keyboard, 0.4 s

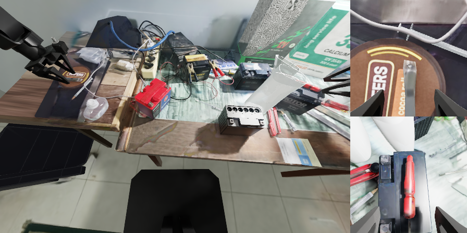R 498 271 276, -48 79 38, 57 -5 82, 56. L -400 334 358, 31 95 0, 3 0 -100, 52. Base. Camera 399, 2 87 49, 100 -2 0

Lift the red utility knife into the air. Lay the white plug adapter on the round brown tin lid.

R> a4 r5 s7 i2 e13 j2 L> a2 r27 l1
